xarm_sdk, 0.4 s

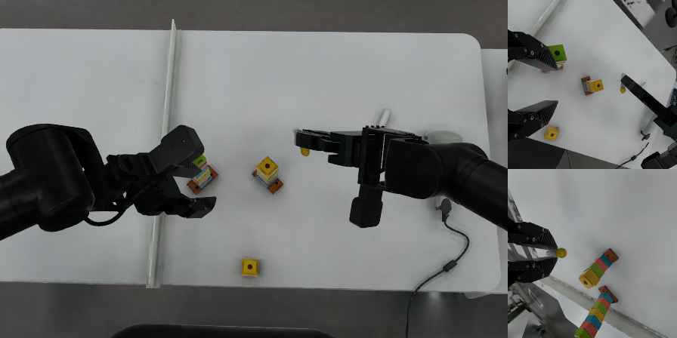R 524 -112 112, 42 55 -72, -23 84 50, 13. L 404 76 156, 25 -47 -85, -87 -49 2, 55. Camera 116 -23 1155, 31 1 -95, 2 -100 0
right.set_servo_cartesian([524.4, -112.4, 112.3, 145.6, 28.7, 177.4])
right.set_gripper_position(117)
left.set_servo_cartesian([404.1, 76.2, 155.6, 178.9, -31.9, -60.1])
left.set_gripper_position(476)

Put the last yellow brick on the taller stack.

right.set_servo_cartesian([491.6, -91.7, 140.6, 133.3, 20.1, 176.4])
right.set_gripper_position(0)
left.set_servo_cartesian([352.0, 49.8, 125.2, 177.7, -34.1, -70.5])
left.set_gripper_position(486)
